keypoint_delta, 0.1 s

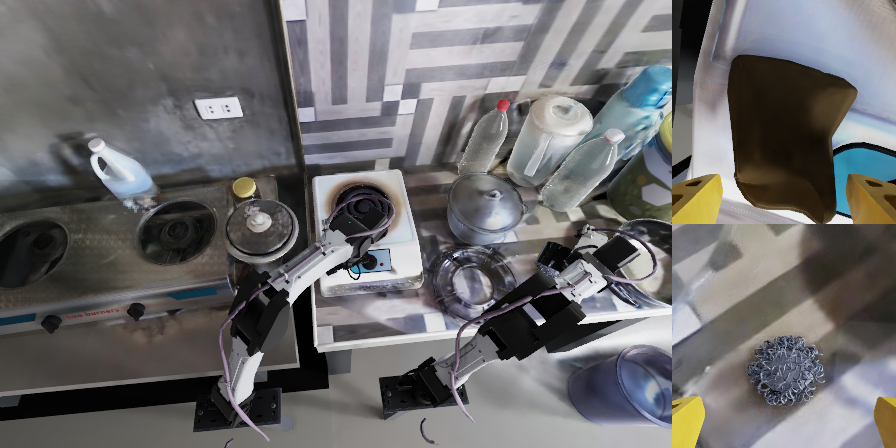R 589 856 410, 33 76 56, 86 1 -51, 85. L -6 863 423, -16 94 29, 91 3 40, 62. Camera 978, -2 85 53, 100 3 0

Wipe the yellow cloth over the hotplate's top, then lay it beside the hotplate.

R500500500496500503504500498 L509486457496497499514500512
